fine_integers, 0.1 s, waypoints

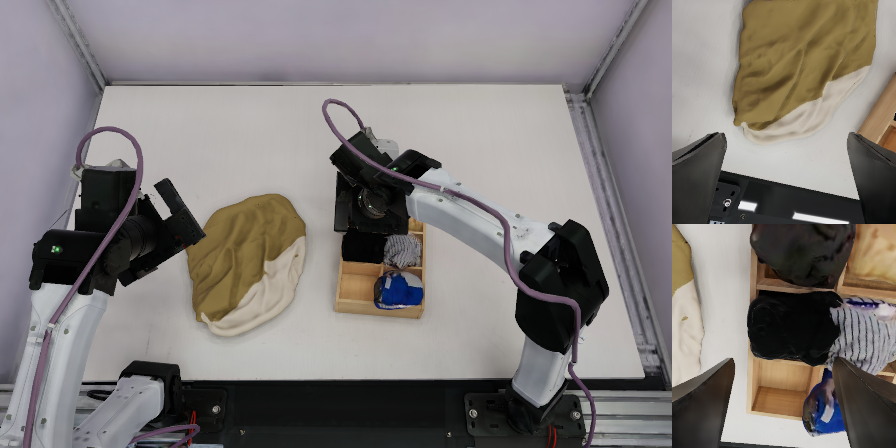R 297 -33 122, 42 10 -90, 2 -99 -10, 69. L 210 275 217, 62 2 -78, 44 -84 33, 86. Camera -171 13 947, 50 1 -87, 2 -100 0
29664,-3316,12190,-29659,59,-6613,6936,21029,27508,21723,26934,8089,9523,8599

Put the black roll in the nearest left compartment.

30223,-3399,11631,-29774,875,-7216,6962,21363,27846,22018,27026,8202,9680,8720
